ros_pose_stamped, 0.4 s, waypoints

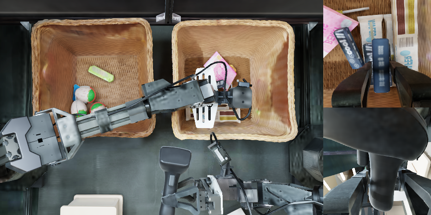R -53 9 240, -1 100 -2, -1 -2 -100, 37. L 171 -114 75, 0 -34 -94, -100 0 0, 22. Camera 115 20 801, 5 0 -100, 1 -100 0
right_pose: {position: {x: -0.0526, y: 0.0088, z: 0.2403}, orientation: {x: -0.713, y: -0.002, z: 0.006, w: 0.701}}
right_gripper: {position: 0.0375}
left_pose: {position: {x: 0.1709, y: -0.1139, z: 0.0750}, orientation: {x: 0.695, y: -0.698, z: 0.124, w: 0.123}}
left_gripper: {position: 0.0216}

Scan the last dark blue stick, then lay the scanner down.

right_pose: {position: {x: -0.0524, y: 0.0087, z: 0.2401}, orientation: {x: -0.714, y: -0.003, z: 0.007, w: 0.700}}
right_gripper: {position: 0.0000}
left_pose: {position: {x: 0.1719, y: -0.1049, z: 0.0928}, orientation: {x: 0.696, y: -0.698, z: 0.121, w: 0.119}}
left_gripper: {position: 0.0396}
